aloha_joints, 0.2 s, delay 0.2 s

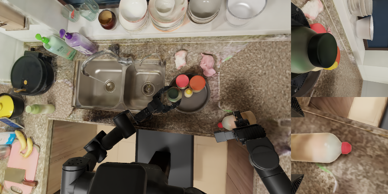R joints 97 -69 -71 -134 24 10 68, 254 -458 93, 6 -16 -99, 94 35 0, 107. L joints -5 20 -44 -127 15 42 -1, 395 -131 135, 59 -73 -33, -78 -63 0, 83. Camera 319 -170 1019, 5 24 -97, 7 -97 -23
[-0.083, 0.344, -0.766, -2.210, 0.254, 0.741, -0.011, 0.76, 1.685, -1.210, -1.244, -2.337, 0.416, 0.175, 1.187, 0.99]

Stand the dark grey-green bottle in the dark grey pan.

[-0.100, 0.316, -0.783, -2.164, 0.242, 0.725, -0.009, 0.38, 1.685, -1.210, -1.243, -2.337, 0.416, 0.175, 1.187, 0.98]
